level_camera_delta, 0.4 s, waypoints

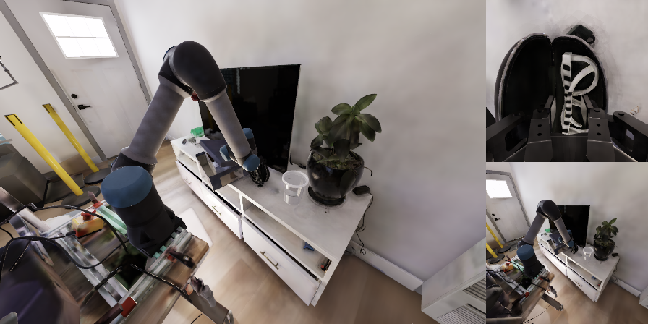R 44 580 769, 19 97 11, -95 21 -22, 31. Camera 1128, -4 54 84, 100 7 0

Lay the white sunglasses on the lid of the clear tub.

R502511497495505503487
